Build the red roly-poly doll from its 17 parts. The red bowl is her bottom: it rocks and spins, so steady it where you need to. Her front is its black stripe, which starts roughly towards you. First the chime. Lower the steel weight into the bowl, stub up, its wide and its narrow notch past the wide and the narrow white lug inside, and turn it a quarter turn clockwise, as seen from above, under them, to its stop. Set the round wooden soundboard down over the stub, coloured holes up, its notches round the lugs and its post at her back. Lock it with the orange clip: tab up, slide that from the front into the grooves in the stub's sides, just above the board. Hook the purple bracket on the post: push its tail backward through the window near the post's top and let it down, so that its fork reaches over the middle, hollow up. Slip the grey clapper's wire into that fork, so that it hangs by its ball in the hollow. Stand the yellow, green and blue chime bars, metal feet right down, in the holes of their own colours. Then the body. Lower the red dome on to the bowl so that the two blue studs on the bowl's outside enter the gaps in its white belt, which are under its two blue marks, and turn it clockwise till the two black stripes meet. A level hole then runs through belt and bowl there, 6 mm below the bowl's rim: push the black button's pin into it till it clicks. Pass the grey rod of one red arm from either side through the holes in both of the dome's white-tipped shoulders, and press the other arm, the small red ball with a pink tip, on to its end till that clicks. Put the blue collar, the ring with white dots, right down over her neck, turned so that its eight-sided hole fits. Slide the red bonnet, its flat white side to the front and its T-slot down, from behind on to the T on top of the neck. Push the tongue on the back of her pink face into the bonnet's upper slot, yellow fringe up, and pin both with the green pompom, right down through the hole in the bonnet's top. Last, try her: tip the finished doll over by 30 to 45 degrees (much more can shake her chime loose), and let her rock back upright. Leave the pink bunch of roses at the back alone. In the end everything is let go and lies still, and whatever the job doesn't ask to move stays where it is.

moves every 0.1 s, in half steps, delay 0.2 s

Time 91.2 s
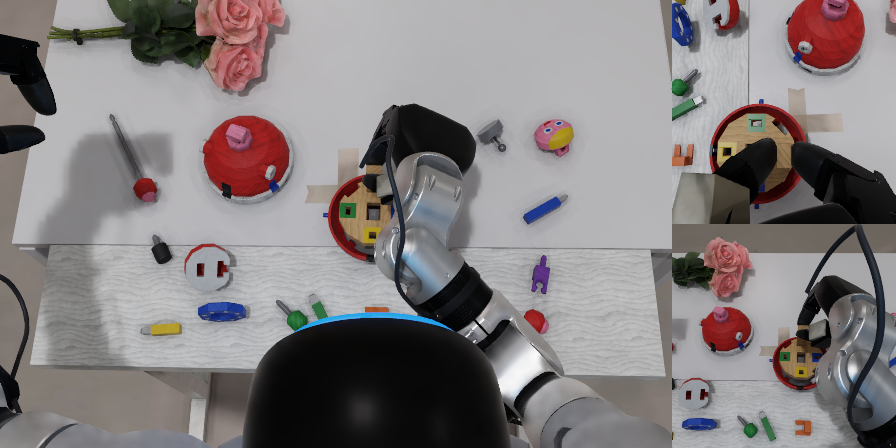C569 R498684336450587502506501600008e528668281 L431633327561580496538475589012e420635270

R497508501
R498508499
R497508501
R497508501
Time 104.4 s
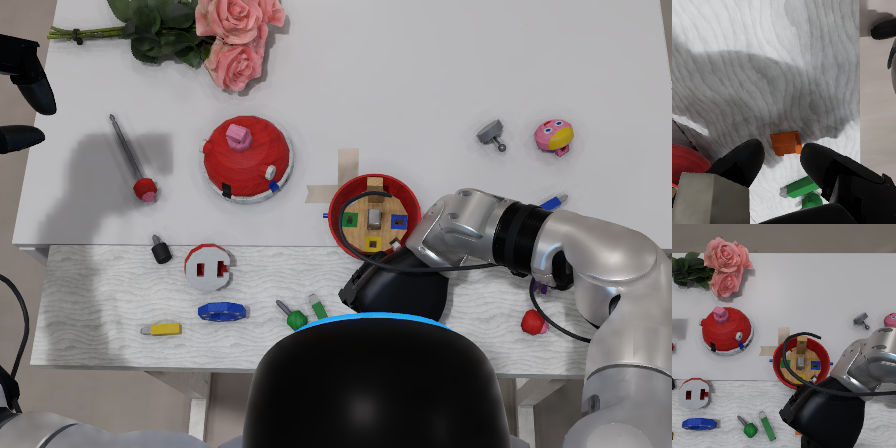C569 R500706303474595515472507404026e546649296 L431632327561580496538475589012e420635270

R505508507505496496505
R505502507504500497505
R504502505504500497505
R503502506503500499505
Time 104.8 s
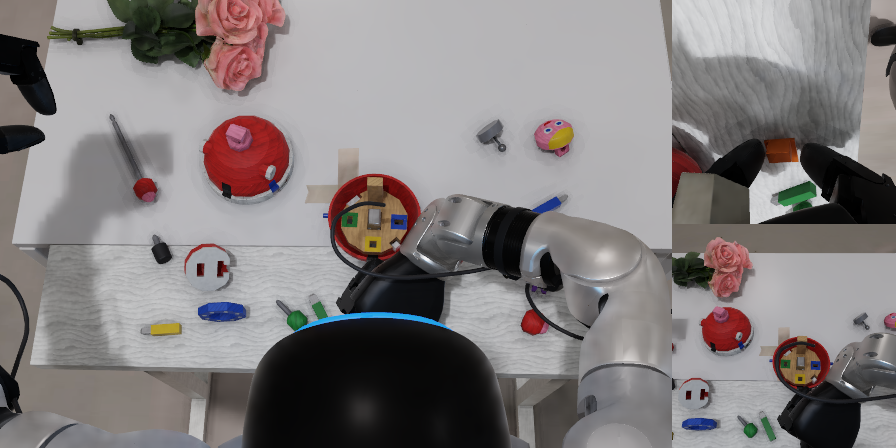C569 R500708302473595514477508403026e544649297 L431632327561580496538475589012e420635270

R504502505501500498505
R503502504501500498505
R501500503501500498505
R500500500501500498505
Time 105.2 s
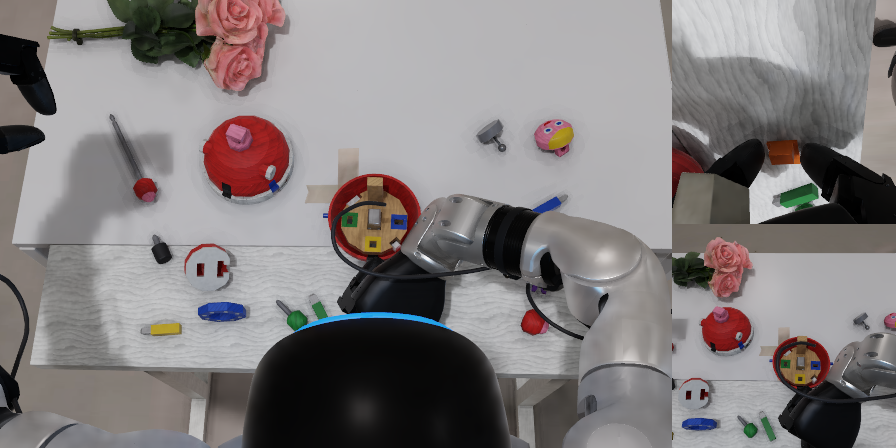C569 R500708303474595515477509403026e544649297 L431632327561580496538475589012e420635270

R502500501500500500505
R500500500500500500505
R500500500500498500505
R500500500500500500505
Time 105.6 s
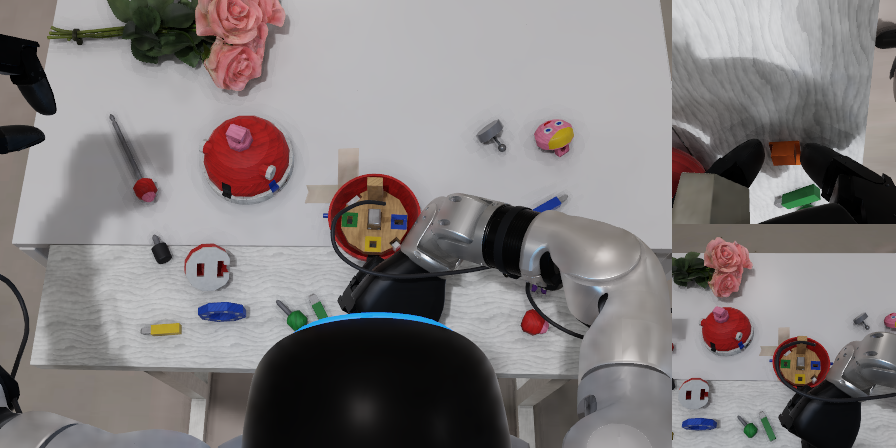C569 R500708303474595515478510403026e544649297 L431632327561580496538475589012e420635270

R500500500500500500489
R500502500500500500489
R500502500500500500481
R500504500500500500484
R501502498500500500485e494488506
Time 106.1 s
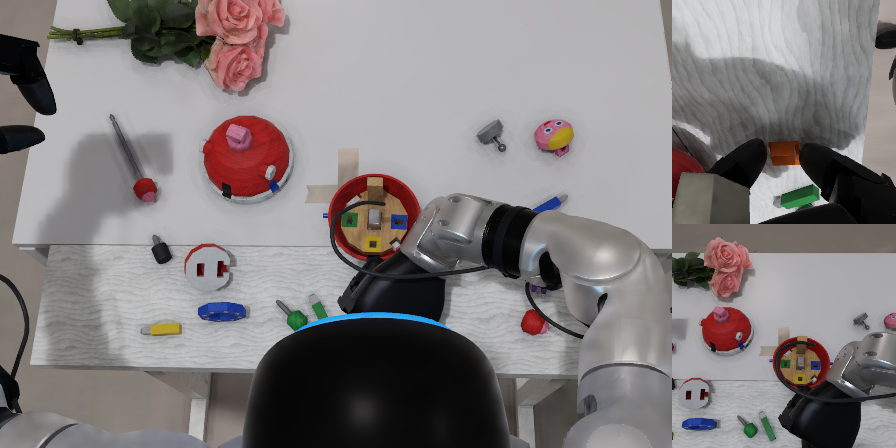C569 R500708303474595515478510403020e544649297 L431632327561580496538475589012e420635270

R501502498500500500488e494488506
R501504498498502499488
R498504495497502501488
hold
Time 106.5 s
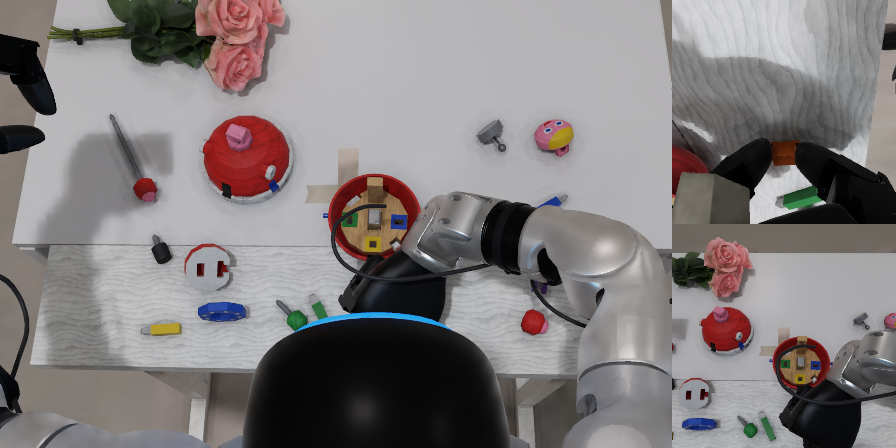C569 R500708304474595516478511403015e543648298 L431632327561580496538475589012e420635270

hold
R499502497
R499502497
R499502497
R499502497
R499502497
R499502497
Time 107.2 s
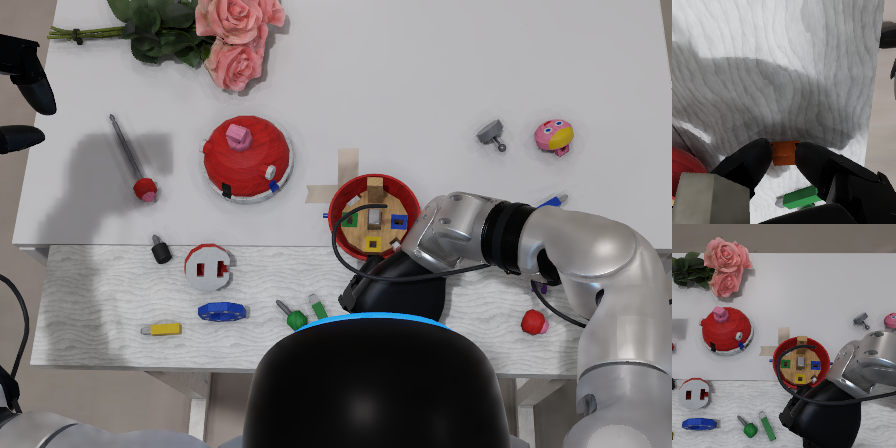C569 R500708304474595516478510403015e543648298 L431632327561580496538475589012e420635270

hold
R501490498497514496490
R501478498496528495490
R498462499491540495490
